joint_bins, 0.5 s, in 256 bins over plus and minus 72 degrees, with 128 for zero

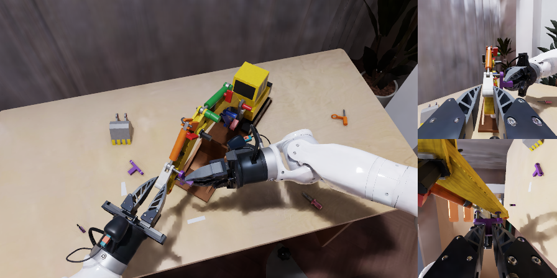R joints -44 -42 13 -88 129 42 29, 378 30 187, 4 100 -2, 2 -2 -100, 12. L joints 104 -30 -57 -113 -37 -29 -3, 381 100 187, 72 -69 8, -69 -73 -3, 20. Camera 84 62 819, 52 -12 -84, -23 -97 0

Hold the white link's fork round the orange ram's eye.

128 127 128 127 135 125 121 0 126 130 128 129 125 129 123 0
